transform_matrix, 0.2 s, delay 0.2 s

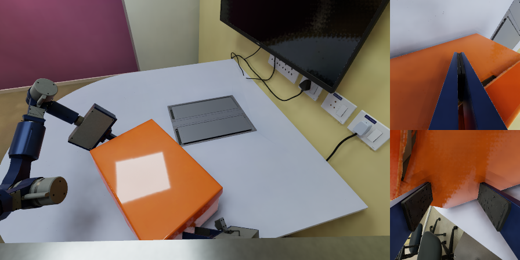R 269 2 68, 27 87 -42, 40 -50 -77, 60. L 598 276 92, 6 -64 -77, 52 -64 57, 0. Base. Head 0 45. Camera 114 -3 668, 69 -1 -72, -2 -100 0
right matrix: 0.873 0.404 0.273 0.269 -0.041 -0.496 0.867 0.002 0.486 -0.769 -0.417 0.068; gripper: 0.060
left matrix: 0.853 0.519 0.062 0.598 0.434 -0.637 -0.637 0.276 -0.291 0.570 -0.768 0.092; gripper: 0.000
base: 0.000 0.000 0.000
head: 0.000 0.783

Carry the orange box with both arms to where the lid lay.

right matrix: 0.872 0.405 0.274 0.270 -0.041 -0.498 0.866 0.004 0.487 -0.767 -0.418 0.068
left matrix: 0.849 0.525 0.054 0.596 0.432 -0.633 -0.642 0.275 -0.302 0.569 -0.765 0.093
base: 0.000 0.000 0.001
head: 0.002 0.784
